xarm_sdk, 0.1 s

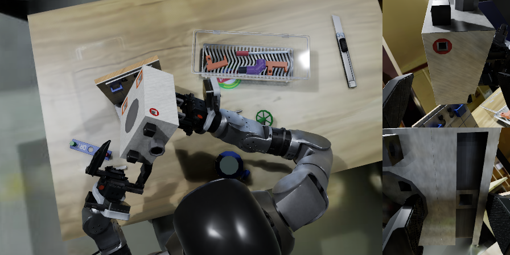R 275 1 237, 56 68 47, 78 -26 -57, 54. L 215 87 235, 45 -74 50, -56 -67 -49, 82. Camera 100 19 931, 15 -8 -99, -46 -89 0
right.set_servo_cartesian([275.3, 1.1, 237.1, -50.8, -42.6, -68.4])
right.set_gripper_position(556)
left.set_servo_cartesian([214.7, 87.3, 234.8, -44.8, -45.6, 175.3])
left.set_gripper_position(846)

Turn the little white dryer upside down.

right.set_servo_cartesian([273.1, 0.6, 241.5, -50.1, -42.0, -68.7])
right.set_gripper_position(141)
left.set_servo_cartesian([214.9, 87.5, 234.7, -44.8, -45.6, 175.3])
left.set_gripper_position(850)
